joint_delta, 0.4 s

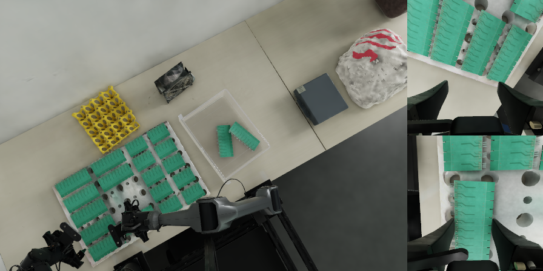R joints 69 135 -113 8 63 -27, 161 187 56, -6 18 -98, 100 4 -6, 59. L joints 29 84 -49 0 61 97, 203 407 127, -1 0 -100, -92 -38 1, 82. Camera 194 -121 1111, 13 -8 -99, -48 -88 0

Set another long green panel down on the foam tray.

R505496520490480499465
